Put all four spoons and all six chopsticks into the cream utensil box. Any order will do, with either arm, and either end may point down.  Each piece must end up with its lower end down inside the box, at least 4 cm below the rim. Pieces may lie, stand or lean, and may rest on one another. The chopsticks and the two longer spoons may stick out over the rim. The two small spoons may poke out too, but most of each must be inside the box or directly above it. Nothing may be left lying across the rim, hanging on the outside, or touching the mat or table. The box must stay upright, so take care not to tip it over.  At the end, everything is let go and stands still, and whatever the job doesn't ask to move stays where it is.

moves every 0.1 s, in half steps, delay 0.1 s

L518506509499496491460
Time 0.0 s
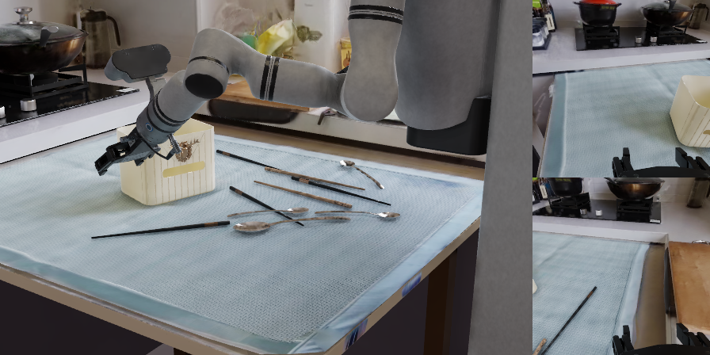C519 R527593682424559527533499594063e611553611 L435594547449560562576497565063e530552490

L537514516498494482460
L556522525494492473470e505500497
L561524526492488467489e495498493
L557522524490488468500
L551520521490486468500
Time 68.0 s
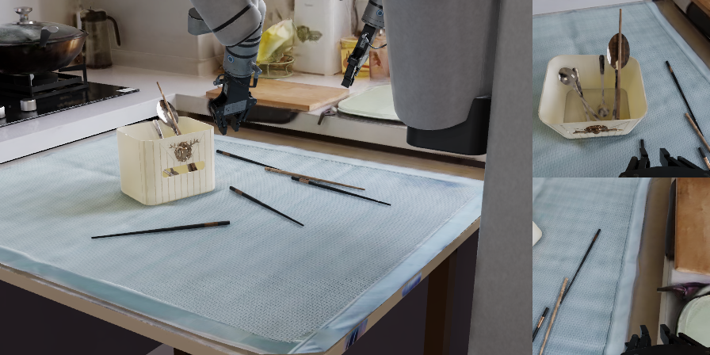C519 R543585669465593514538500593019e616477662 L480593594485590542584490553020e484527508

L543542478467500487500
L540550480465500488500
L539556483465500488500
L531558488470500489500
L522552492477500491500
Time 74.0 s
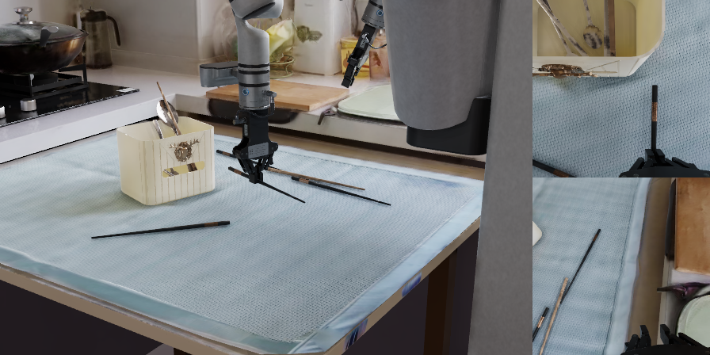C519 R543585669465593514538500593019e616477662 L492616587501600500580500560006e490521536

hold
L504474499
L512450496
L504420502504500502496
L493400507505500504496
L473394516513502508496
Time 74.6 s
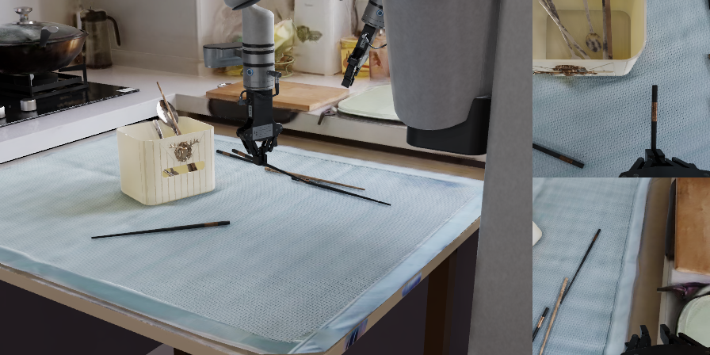C519 R543585669465593514538500593019e616477662 L493602587499600501580500560006e485515533

L461398524520502511496
L444406529523500513496
L436410534525500515496
L430418539527500518496e482482466
L425424542530500518496e485490464
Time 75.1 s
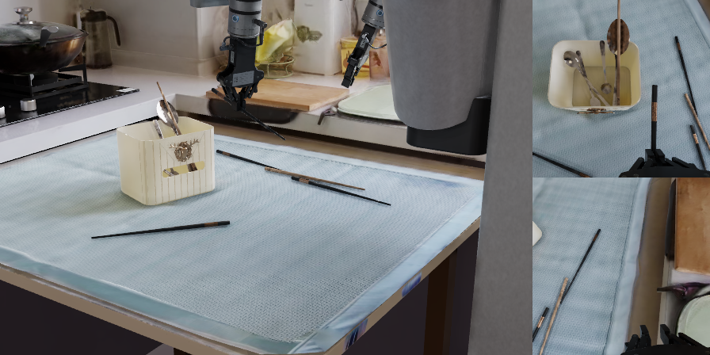C519 R543585669465593514538500593019e616477662 L482580594489597520581497558006e479506527

L421432540529498517496
L415436542531498517496
L424450538527500515496
L433462529523500513496
L438466530521500512496
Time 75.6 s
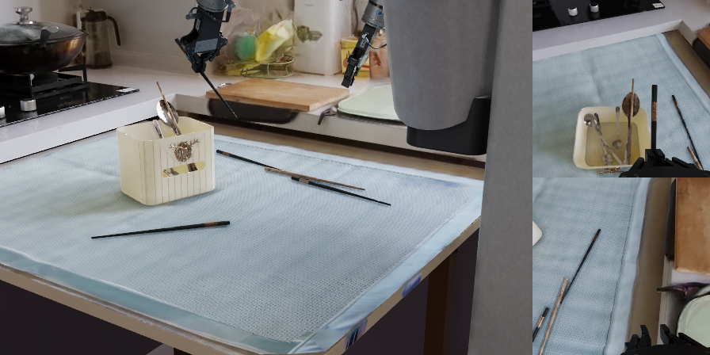C519 R543585669465593514538500593019e616477662 L462564606475586545582494556006e476505517

L434470528521498512496
L433476529522498511496
L432478528521498512496e504530478
L430488526521498512496e508536480
L433498526522500511496
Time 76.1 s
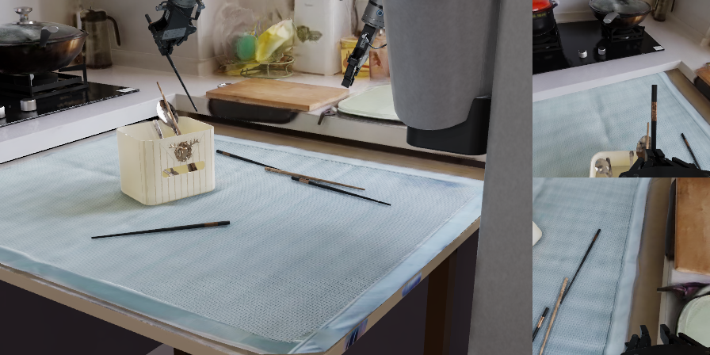C519 R543585669465593514538500593019e616477662 L445557614466572560583494555006e476509512

L430504522520500511496
L435520515520498511496
L444538510520498511496
L466538499512500506496
L485548489511500505496
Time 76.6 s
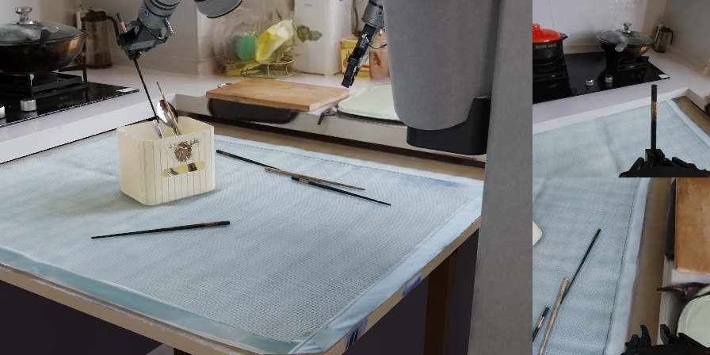C519 R543585669465593514538500593019e616477662 L431561617460559569584493554006e480518507

L494558485515500507496
L496576473515500507496
L505568475515500507496e551568468
L513562474512498506496e551560472
L515554475509498503496
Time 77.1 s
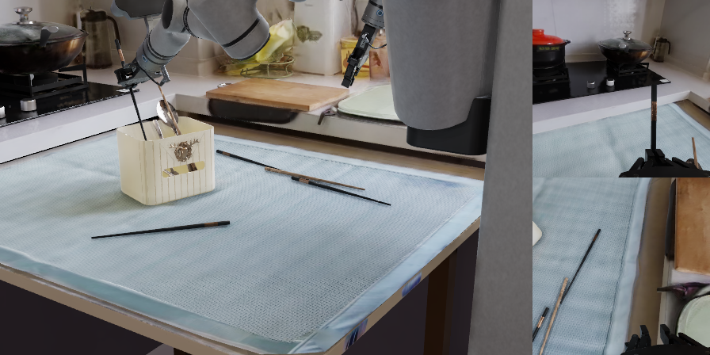C519 R543585669465593514538500593019e616477662 L430575613456547576585493553006e487531500

L511544480508500504496
L505526487
L508520490
L509518492
L510522490
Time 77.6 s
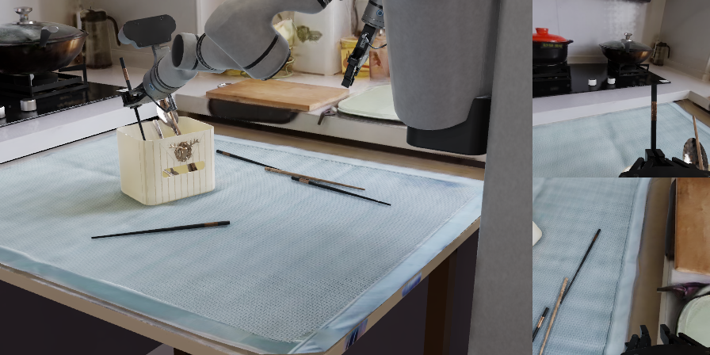C519 R543585669465593514538500593019e616477662 L432583609455543578585492553006e493537496

L506520491
L504514492
L505514494
L505514494
L505514494
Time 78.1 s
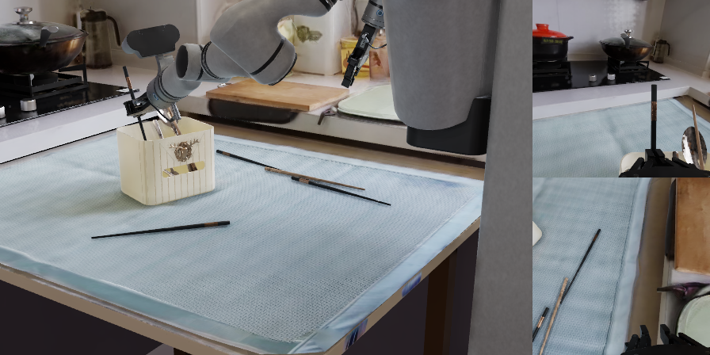C519 R543585669465593514538500593019e616477662 L434587607455543578585492553006e495538495

L504510495
L502504499500500500516
L500502500500500500516
L499502498500500500513
hold
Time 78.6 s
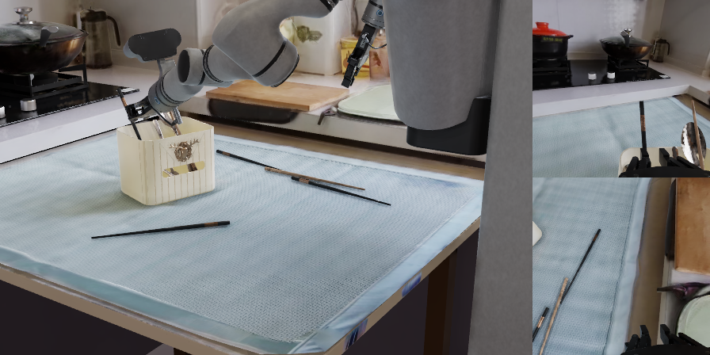C519 R543585669465593514538500593019e616477662 L435588607455543578585492553020e496539495

hold
hold
hold
L506490484497496492500
L512480468494492485500
L510482447491486477500
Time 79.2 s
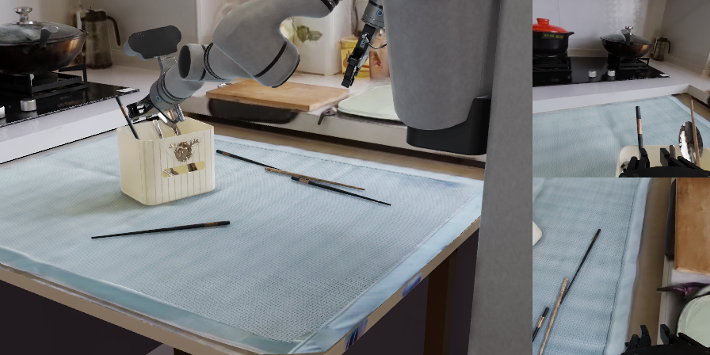C519 R543585669465593514538500593019e616477662 L436587605456545577583489554020e496539493

L510494433488482472500
L510500433487480470500
L510504437487480470500
L511506442486478473500
L508508444487478475500
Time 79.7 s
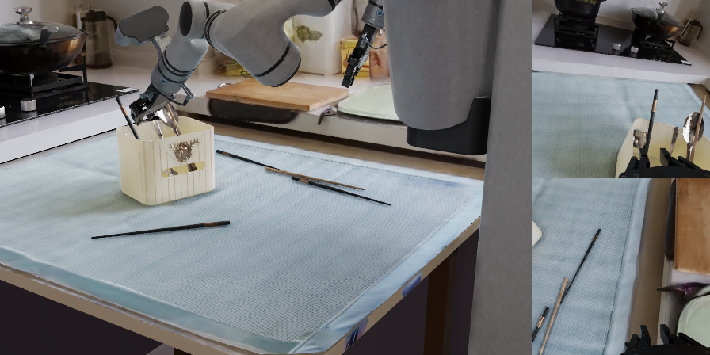C519 R543585669465593514538500593019e616477662 L439586590458564565569475569020e496537488

L508510448487478475500
L506510449487476475500
L509510453486476476500e489498520
L507512454487476477500e490498524
L510518459487474477500
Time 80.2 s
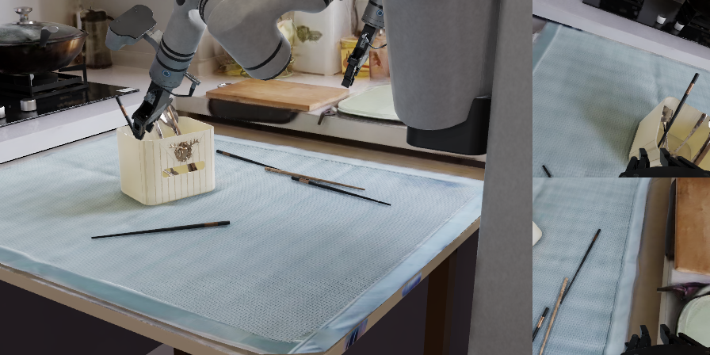C519 R543585669465593514538500593019e616477662 L441589576463580547545471584020e493535490

L509522457485472479500
L508522458484474480500
L508524458485474481500
L508526463485472481500
L508532463485470481500
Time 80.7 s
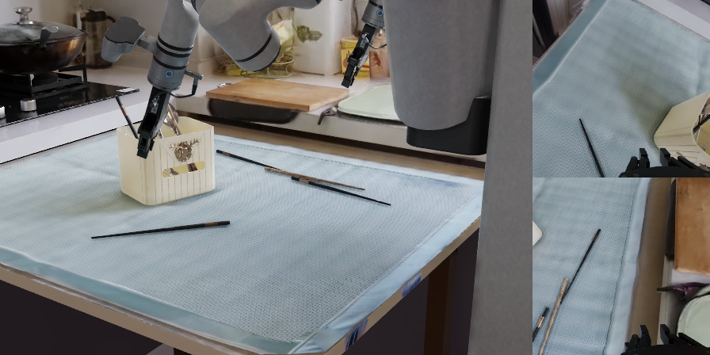C519 R543585669465593514538500593019e616477662 L444595565470591527517477596020e490534496

L507534464484470484500
L509540464484472484500
L507548468484472487500
L507552471484470487500
L507534485490484492500
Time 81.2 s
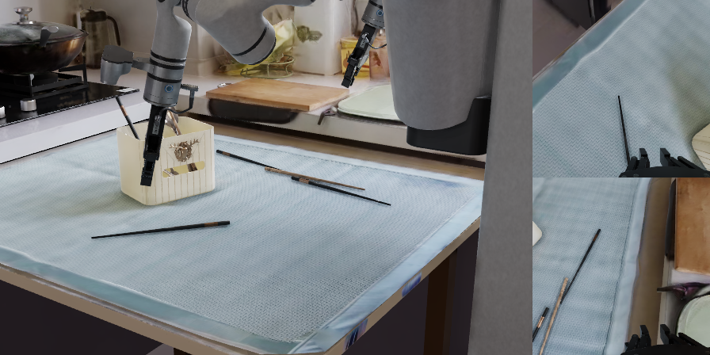C519 R543585669465593514538500593019e616477662 L445606555478597506488491599020e489533504

L505528494492490496500
L503534491492488496500
L504536492492488496500
L502524496495492496500
L503518501
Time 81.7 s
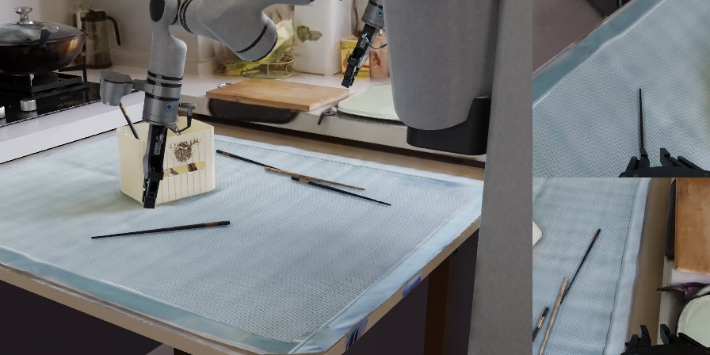C519 R543585669465593514538500593019e616477662 L446614552483598496476499597020e489533510

L501518502
L503518501
L502516499
L503514498
L503514498
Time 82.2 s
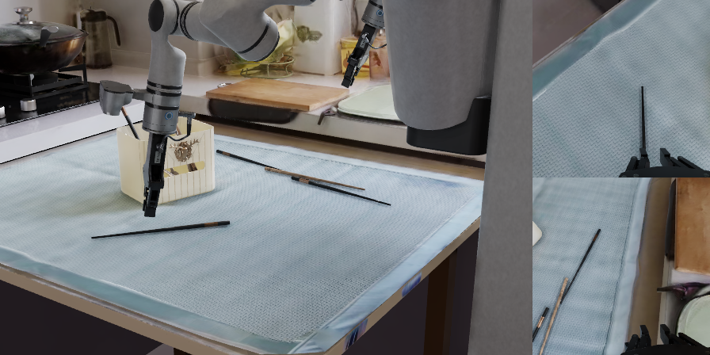C519 R543585669465593514538500593019e616477662 L446618552484599496475500597020e490534512

L503516498
L502512499
L502506499
hold
hold
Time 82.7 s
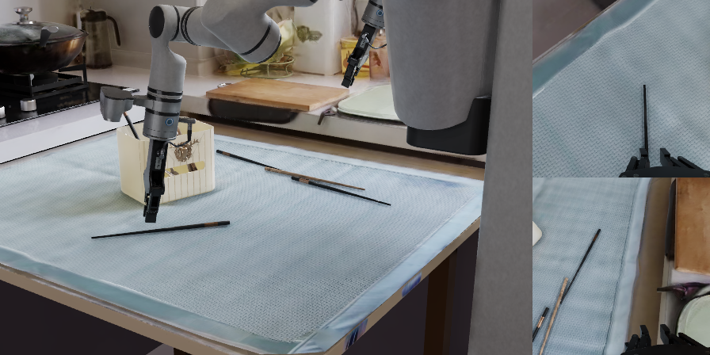C519 R543585669465593514538500593019e616477662 L446620552484599496475500597020e491534512

hold
L502508499
L502512499
L502510496
L502510496
L502512496498498501500
L502512496
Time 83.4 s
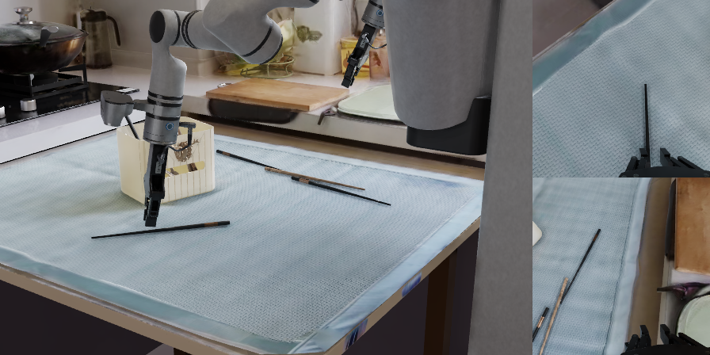C519 R543585669465593514538500593019e616477662 L446623551483598496475500597020e491535512

L502512499
L502512499
L503510501
L502508499
L500506500
